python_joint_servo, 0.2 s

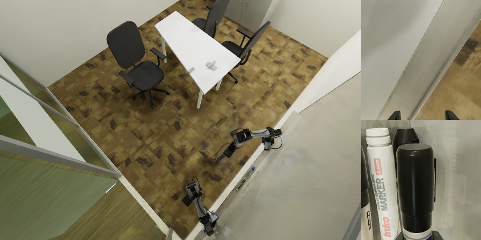R joints -22 72 34 -24 -12 -109, 275 -383 55, 52 2 -85, 86 -1 52, 15. L joints 54 80 68 -63 24 112, 221 500 163, 47 -4 -88, -78 -49 -39, 27. Camera -92 -374 1735, -27 29 -92, 72 69 0
right.servo_j([-0.383, 1.251, 0.595, -0.411, -0.213, -1.898])
right.gripper.move(0.015)
left.servo_j([0.948, 1.390, 1.181, -1.098, 0.420, 1.959])
left.gripper.move(0.027)

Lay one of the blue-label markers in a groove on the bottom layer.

right.servo_j([-0.381, 1.258, 0.590, -0.407, -0.218, -1.900])
right.gripper.move(0.010)
left.gripper.move(0.028)
